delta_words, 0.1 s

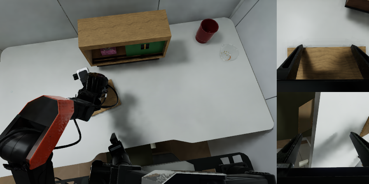R -80 672 -26, -20 86 47, -36 -51 78, 95. L -197 665 226, -23 75 62, 92 -3 38, 93. Camera 685, 0 96 29, 100 0 0

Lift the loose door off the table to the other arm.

R left 1 near 2 tipaway 0 open 1 L right 25 down 4 near 50 tipnear 11 ccw 2 tipright 3 open 1
